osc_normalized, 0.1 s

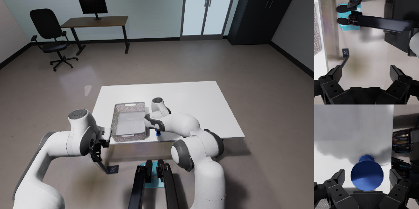R 639 -51 78, 0 0 -100, -100 0 0, 80. L 327 259 321, 1 1 -100, -100 -3 -1, 85. Camera -55 -58 1075, 70 1 -71, -2 -100 -3

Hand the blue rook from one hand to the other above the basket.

[0.000, 0.000, 0.000, 0.000, 0.000, 0.000, -0.78, 0.014, -0.003, -0.002, -0.005, 0.002, -0.001, -0.96]
